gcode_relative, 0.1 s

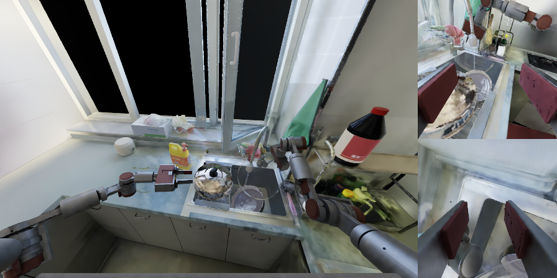R 737 -458 328, 37 -27 -89, -93 -18 -33, 36. L 513 115 477, 14 -98 -17, -97 -17 17, 62. Base. Camera 55 0 1034, 82 2 -58, 0 -100 -3

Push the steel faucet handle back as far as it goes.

T1 G91 G1 X1.8 Y0.9 Z0.4 A-0.3 B-0.6 C2.4 S36.3
T2 G91 G1 X0.0 Y0.0 Z0.0 A0.0 B0.0 C0.0 S62.3
